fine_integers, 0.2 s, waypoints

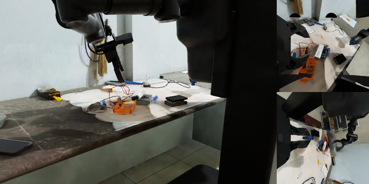R 194 -207 93, 2 92 -39, 99 -9 -15, 18. L 343 162 137, 20 -52 -83, -75 46 -47, 82. Camera -558 824 351, 74 -63 -25, -65 -76 0
19438,-20652,9333,-16079,-13369,-9139,1831,34291,16240,13658,13325,-26376,8882,8158

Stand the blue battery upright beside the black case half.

18222,-22432,7830,-16454,-13506,-9606,0,35196,17875,13457,13667,-26490,7865,8214
